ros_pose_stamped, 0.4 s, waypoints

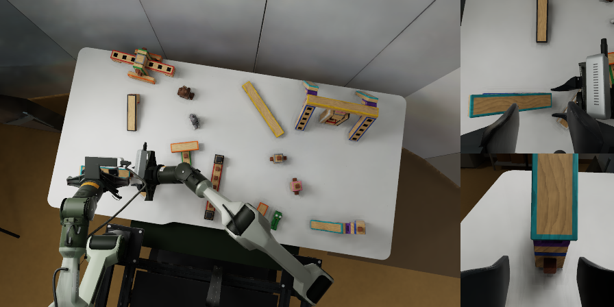R 212 307 52, -16 85 -51, 99 16 -3, 54. L 216 340 228, 45 10 -89, 17 -99 -3, 46. Camera 210 -23 1295, 11 2 -99, 18 -98 0
right_pose: {position: {x: 0.2121, y: 0.3073, z: 0.0521}, orientation: {x: -0.568, y: -0.656, z: -0.310, w: 0.387}}
right_gripper: {position: 0.0541}
left_pose: {position: {x: 0.2161, y: 0.3396, z: 0.2276}, orientation: {x: -0.968, y: -0.077, z: -0.235, w: 0.034}}
left_gripper: {position: 0.0457}

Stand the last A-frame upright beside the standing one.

right_pose: {position: {x: 0.2189, y: 0.3117, z: 0.0584}, orientation: {x: -0.568, y: -0.653, z: -0.326, w: 0.381}}
right_gripper: {position: 0.0548}
left_pose: {position: {x: 0.2163, y: 0.3394, z: 0.2276}, orientation: {x: -0.968, y: -0.077, z: -0.235, w: 0.034}}
left_gripper: {position: 0.0458}
